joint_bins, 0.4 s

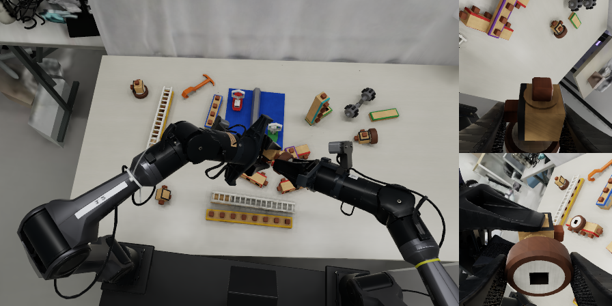R joints 17 61 -39 79 46 -43, 226 -70 309, 40 85 -34, 44 -51 -74, 51. L joints -43 84 -73 -29 43 -80, 245 -33 306, 25 -70 -67, 67 -37 64, 42. Camera -38 35 950, 39 3 -92, 11 -99 2

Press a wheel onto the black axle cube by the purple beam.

133 133 126 132 123 125 27 128 128 128 128 128 129 0
